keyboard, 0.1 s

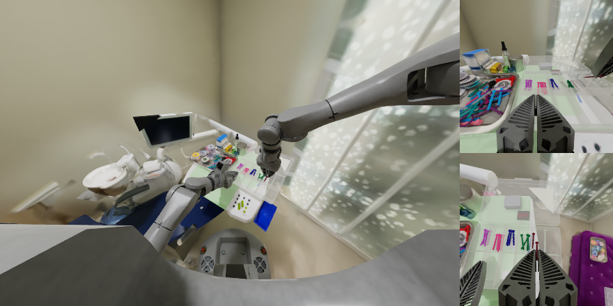R 202 500 484, 18 94 28, 84 0 -54, 5. L 37 552 545, 52 47 71, 81 -1 -59, 2. Base. Camera 586, 0 59 81, 100 0 0

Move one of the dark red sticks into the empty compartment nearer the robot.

R> a4 r1 s8 x5 L> x2
